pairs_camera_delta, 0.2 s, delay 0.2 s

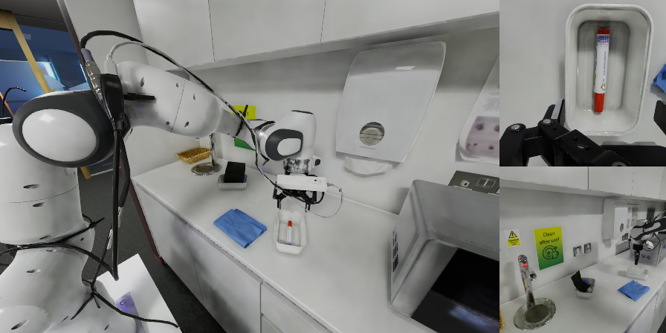R 156 157 618, 3 91 41, -98 -6 20, 86. Camera 529, -3 -91 -42

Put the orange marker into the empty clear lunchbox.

position x=-2 y=+1 z=+1 rotation rx=+0.6 ry=-0.2 rz=+0.2 grip=-1
